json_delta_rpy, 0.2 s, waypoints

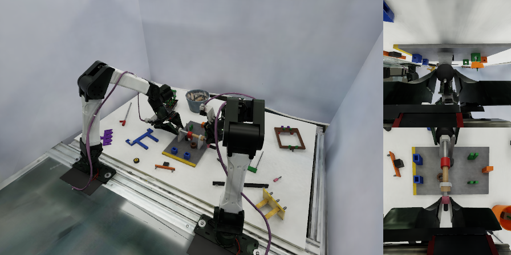R 333 -91 74, 1 75 -66, 100 -1 1, 18. L 334 75 68, -1 -52 -85, 100 -1 0, 46. Camera -290 -340 692, 68 37 -63, 47 -88 -1

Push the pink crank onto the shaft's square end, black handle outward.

{"right": {"position": {"x": 0.5, "y": 7.8, "z": 0.2}, "rotation": {"roll": 0.4, "pitch": -0.2, "yaw": 0.1}, "grip": 0.00}, "left": {"position": {"x": -0.8, "y": -6.8, "z": -0.4}, "rotation": {"roll": 0.0, "pitch": -0.1, "yaw": 0.3}, "grip": 0.01}}
